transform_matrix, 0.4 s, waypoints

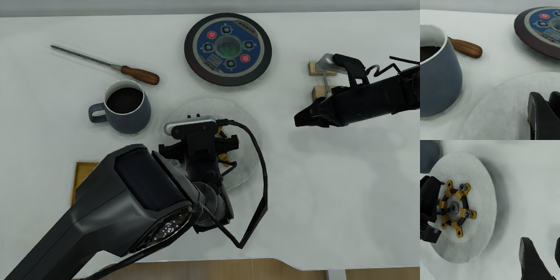R 389 -184 88, 16 64 -76, 27 -76 -59, 26. L 400 30 72, 92 8 -39, 9 -100 1, 12. Camera 8 34 863, 41 -4 -91, -5 -100 2
right matrix: 0.950 0.271 0.155 0.389 0.114 -0.764 0.635 -0.184 0.291 -0.586 -0.757 0.088; gripper: 0.026
left matrix: 0.385 0.093 0.918 0.400 0.044 -0.996 0.082 0.030 0.922 0.008 -0.387 0.072; gripper: 0.012

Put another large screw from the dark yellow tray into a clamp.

right matrix: 0.950 0.270 0.155 0.389 0.112 -0.763 0.637 -0.183 0.290 -0.588 -0.755 0.088
left matrix: 0.385 0.091 0.918 0.400 0.055 -0.996 0.075 0.029 0.921 0.022 -0.388 0.072; gripper: 0.005
